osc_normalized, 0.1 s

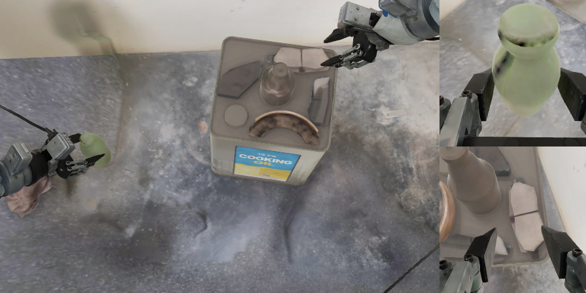R 588 -95 423, 2 55 -83, 100 -4 0, 47. L 416 376 151, 53 -54 -65, -72 -70 0, 55. Camera 102 45 1437, 26 3 -96, 13 -99 0

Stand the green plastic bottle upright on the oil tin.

[-0.030, -0.058, 0.021, 0.031, -0.003, -0.035, 0.07, 0.033, -0.047, 0.066, 0.000, 0.000, 0.000, 0.72]
